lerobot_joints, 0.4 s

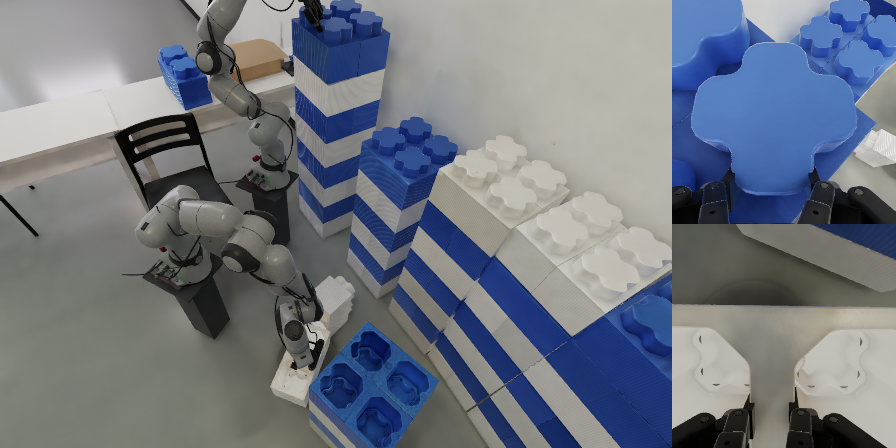R joints 6 68 -4 -104 50 170 -54, 521 -337 294, 2 7 -100, 13 -99 -6, 26. L joints 5 -62 22 -102 17 75 15, 115 556 1248, 50 13 -86, 26 -97 0, 54. Camera 830 -780 1866, -26 58 -77, 89 46 5
{"right_j1.pos": 5.5, "right_j2.pos": 68.5, "right_j3.pos": -3.9, "right_j4.pos": -104.2, "right_j5.pos": 49.9, "right_j6.pos": 170.1, "right_j7.pos": -53.7, "right_grip.pos": 30, "left_j1.pos": 4.5, "left_j2.pos": -61.9, "left_j3.pos": 22.0, "left_j4.pos": -102.1, "left_j5.pos": 16.9, "left_j6.pos": 74.9, "left_j7.pos": 14.5, "left_grip.pos": 61}

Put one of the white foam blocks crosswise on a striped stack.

{"right_j1.pos": -4.9, "right_j2.pos": 43.3, "right_j3.pos": 0.2, "right_j4.pos": -122.1, "right_j5.pos": 51.9, "right_j6.pos": 157.5, "right_j7.pos": -57.3, "right_grip.pos": 0, "left_j1.pos": 4.4, "left_j2.pos": -62.2, "left_j3.pos": 21.9, "left_j4.pos": -102.3, "left_j5.pos": 16.8, "left_j6.pos": 74.8, "left_j7.pos": 14.7, "left_grip.pos": 85}
